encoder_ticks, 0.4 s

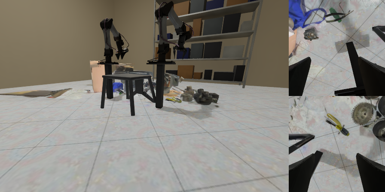R joints -24 81 49 -39 -23 -42, 265 -378 456, 43 24 -87, 38 -92 -7, 75. L joints 14 83 55 -48 9 28, 255 365 464, 27 -9 -96, -26 -96 2, 85. Camera -979 -711 366, 84 49 -24, 50 -86 1
1777,2974,2608,1599,1785,1574,75,2213,2994,2674,1502,2151,2370,85

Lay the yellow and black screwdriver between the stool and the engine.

1702,3303,2544,1798,1649,1167,67,2213,3239,2535,1779,2135,2576,82
